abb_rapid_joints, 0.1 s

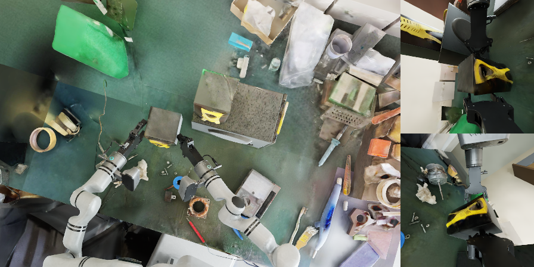R joints 86 116 -140 -55 -143 -16 156, 420 290 144, 41 80 -43, 59 13 80, 0. L joints 22 -83 74 108 100 42 -74, 387 418 146, 86 -12 -50, -51 -10 -86, 64. Camera 380 193 1592, 6 3 -100, 45 -90 0
T_ROB_R: MoveAbsJ [86.0,116.4,-140.3,-54.5,-142.7,-15.9,156.4], vmax, fine, tool0;
T_ROB_R: g_MoveTo 0.0;
T_ROB_L: MoveAbsJ [21.8,-83.2,73.7,108.1,100.2,41.6,-73.7], vmax, fine, tool0;
T_ROB_L: g_MoveTo 64.2;

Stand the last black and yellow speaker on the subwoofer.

T_ROB_R: MoveAbsJ [88.1,112.6,-138.0,-63.5,-142.8,-20.6,159.5], vmax, fine, tool0;
T_ROB_L: MoveAbsJ [23.7,-78.7,68.7,113.3,94.4,45.3,-77.1], vmax, fine, tool0;
